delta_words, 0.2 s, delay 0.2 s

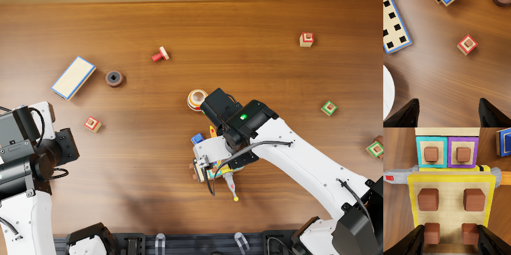R 104 787 193, 3 100 4, -32 -3 95, 45. L -301 709 194, -14 87 47, 96 -1 29, 51. Camera 903, 0 95 31, 100 0 0

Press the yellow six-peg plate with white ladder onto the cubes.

R left 8 down 9 near 3 tipnear 1 tipleft 1 close 11 L tipaway 0 open 1
